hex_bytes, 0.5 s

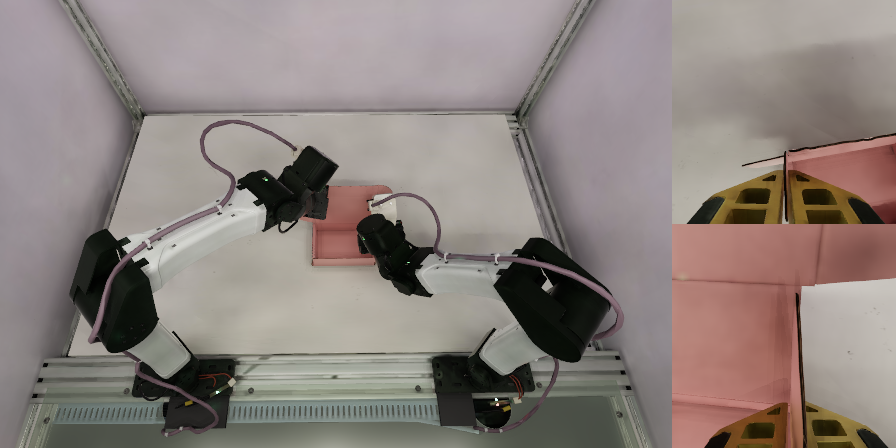R 88 770 440, -11 53 84, 99 2 12, 2. L -58 685 452, 10 79 60, 98 0 -17, 0. Camera 852, 0 87 49, 100 0 0

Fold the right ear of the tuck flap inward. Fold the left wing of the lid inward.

7FA7DD8076B480F896FFF8068277FE8F47FB6E4FF8
